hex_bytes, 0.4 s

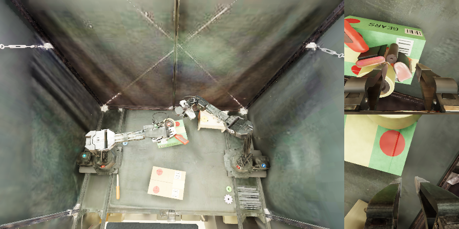R 84 1014 486, -35 93 -13, -50 -7 86, 19. L -47 951 299, -4 98 20, -93 3 -37, 46. Camera 1137, 1 90 44, 100 -1 0

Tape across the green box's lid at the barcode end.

7A37EE7DA6C9850B32FFF6C87118217B48B26783FE
